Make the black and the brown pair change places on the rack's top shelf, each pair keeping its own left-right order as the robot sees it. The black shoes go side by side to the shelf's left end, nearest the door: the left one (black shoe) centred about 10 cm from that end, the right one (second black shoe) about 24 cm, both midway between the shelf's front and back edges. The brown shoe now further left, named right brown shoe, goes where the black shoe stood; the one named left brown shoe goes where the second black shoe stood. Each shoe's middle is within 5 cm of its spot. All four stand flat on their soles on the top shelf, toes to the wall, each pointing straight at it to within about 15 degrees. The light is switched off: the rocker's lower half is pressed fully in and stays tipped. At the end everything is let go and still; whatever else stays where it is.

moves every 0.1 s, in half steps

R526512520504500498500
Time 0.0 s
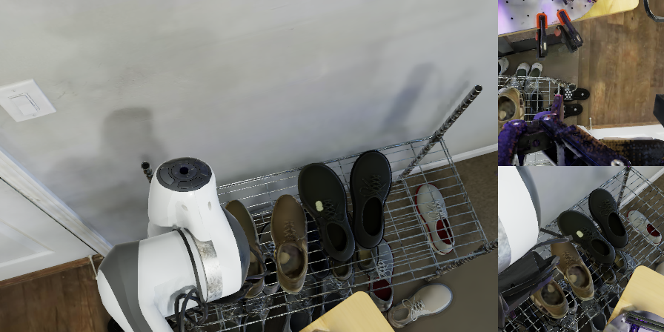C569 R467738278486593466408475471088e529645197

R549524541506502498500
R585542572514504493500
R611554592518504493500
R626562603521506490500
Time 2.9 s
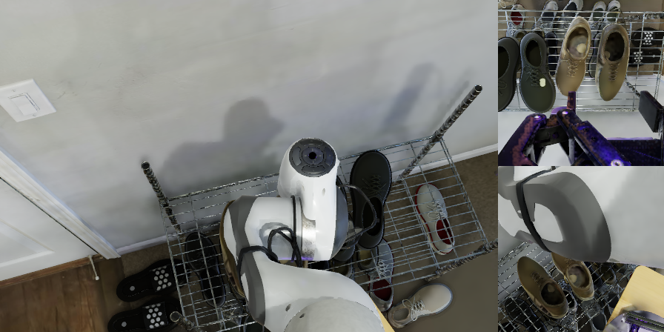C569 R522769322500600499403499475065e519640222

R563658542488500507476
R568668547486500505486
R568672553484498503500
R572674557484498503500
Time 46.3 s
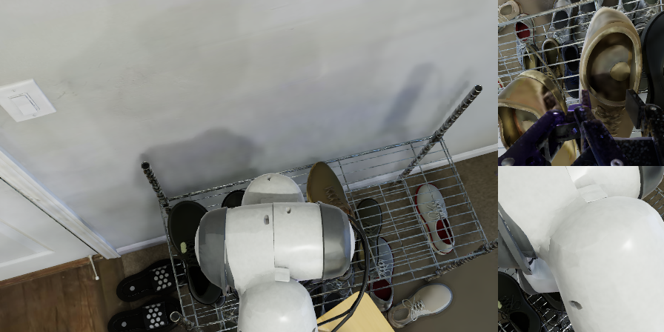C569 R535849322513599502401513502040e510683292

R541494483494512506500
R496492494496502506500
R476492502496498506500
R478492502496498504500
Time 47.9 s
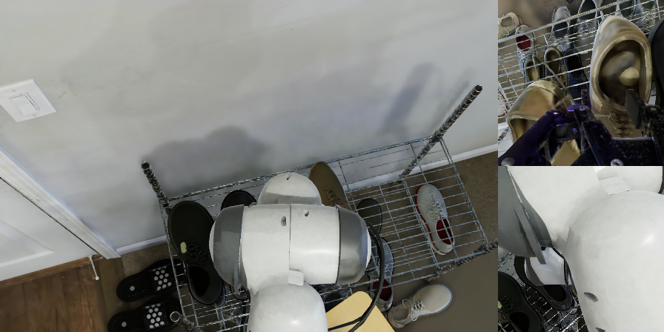C569 R537848321510600499401510505040e514681291

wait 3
R509534511
R516568523
R520604523
R524634520
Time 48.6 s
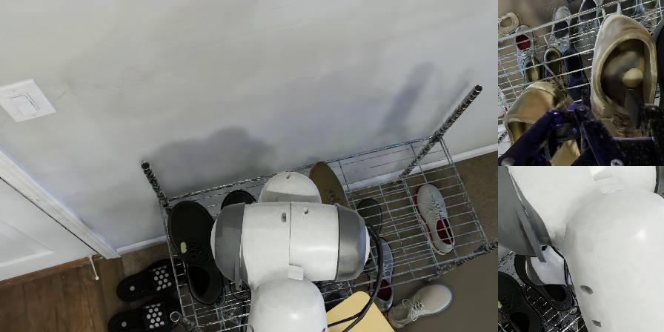C569 R538853321510599498401510505040e515686294

R521642513
R515638507
R504618504
R498598504506498504500
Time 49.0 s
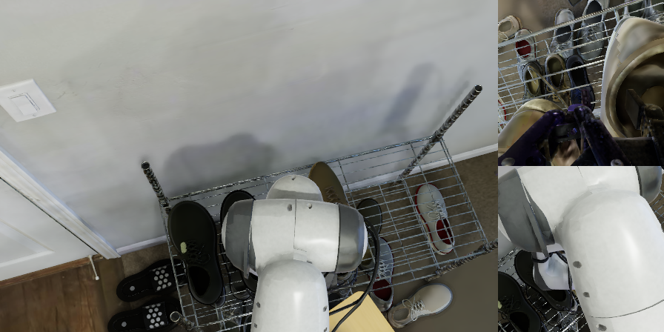C569 R541868320512599497401512505040e517700299

R495570508506498504500
R495546514506500504500
R493532517506500504500
R493524517504500506500
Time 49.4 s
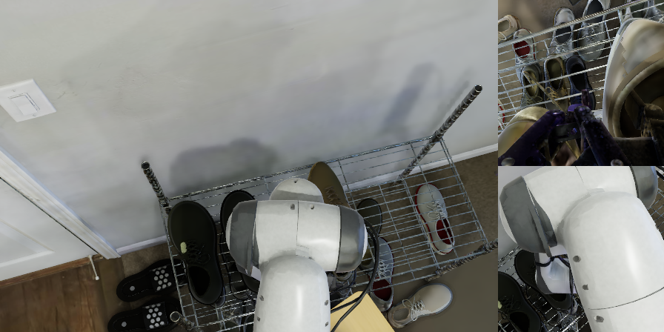C569 R541873319512599497401512505040e519706300

R493522515504500506500
R493522513504500506500
R495520508
R498516504
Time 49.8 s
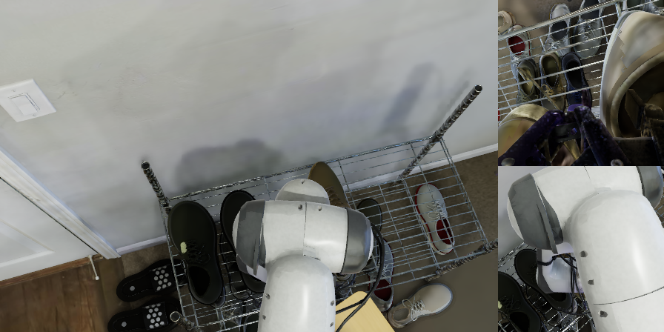C569 R540874321509600499401509505040e521707300

R498510502
R498504502
R496500502
R496496500
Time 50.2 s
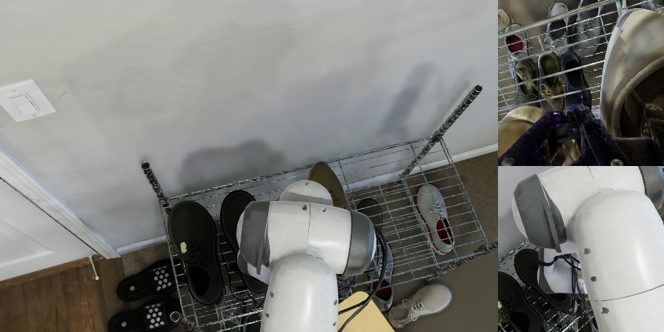C569 R540876321509600500401509505040e523708300

R498496500
R500496498
R500496498
R500496498
R500496498
R500496498
R500496498
R500496498500500498461
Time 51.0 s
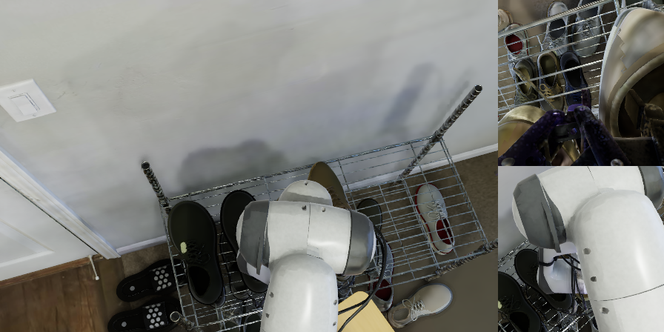C569 R540876321509600500401509505038e523708300

R500496498500500498461
R502496498500500498464
R506496496498500498475
R508496495498500498485
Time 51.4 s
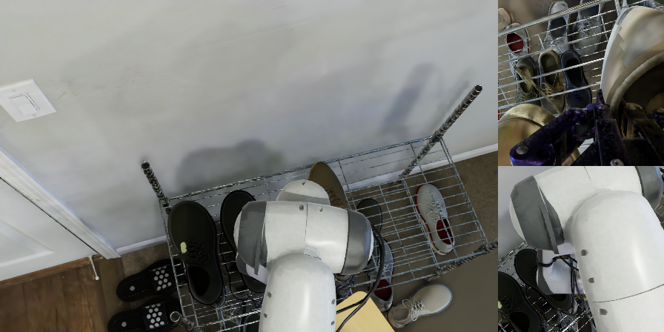C569 R540876322510600500401510505010e522708300

R502496496498500500491
R499478488498500500492
R499462480498500500492
R498428478
